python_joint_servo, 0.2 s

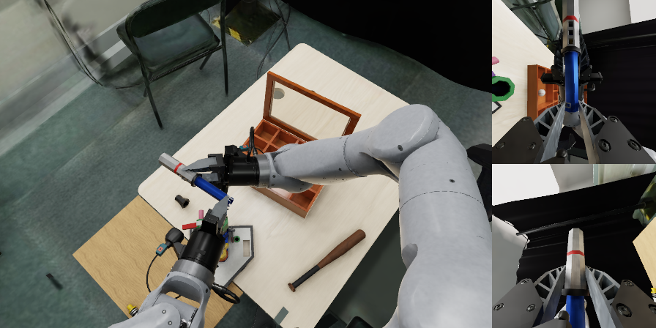R joints -23 -47 -38 -70 153 31 69, 440 -67 244, 33 93 17, -13 23 -97, 26. L joints 52 -48 2 -122 -130 -35 6, 335 -111 248, 64 -72 -26, 13 -23 96, 20. Camera 91 -19 902, 41 -23 -88, -48 -88 0
right.servo_j([-0.394, -0.824, -0.662, -1.223, 2.669, 0.544, 1.211])
right.gripper.move(0.026)
left.servo_j([0.908, -0.834, 0.028, -2.122, -2.271, -0.617, 0.104])
left.gripper.move(0.020)

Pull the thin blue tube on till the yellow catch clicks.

right.gripper.move(0.000)
left.servo_j([0.907, -0.837, 0.029, -2.124, -2.273, -0.616, 0.107])
left.gripper.move(0.014)
